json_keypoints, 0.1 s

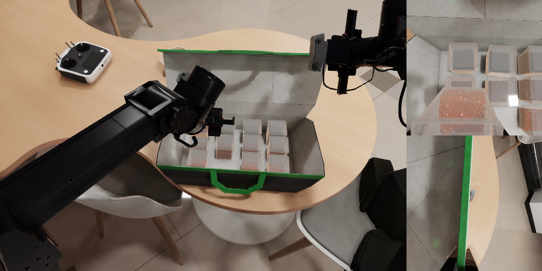R 533 -253 271, 68 44 -59, 67 -5 74, 5. L 395 40 192, 57 -7 -82, -11 -99 1, 47. Camera 0 -1 704, 57 4 -82, 2 -100 -4
{"right": {"points": [451.6, -306.3, 340.8, 524.8, -252.5, 261.4, 541.4, -253.7, 279.8]}, "left": {"points": [326.5, 48.2, 289.7, 391.6, 6.5, 192.0, 398.8, 73.6, 191.4]}}

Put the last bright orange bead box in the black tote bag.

{"right": {"points": [451.6, -306.3, 340.8, 526.4, -252.6, 263.2, 539.8, -253.6, 278.0]}, "left": {"points": [318.7, 2.9, 263.8, 363.3, -28.4, 153.3, 367.9, 26.7, 153.4]}}
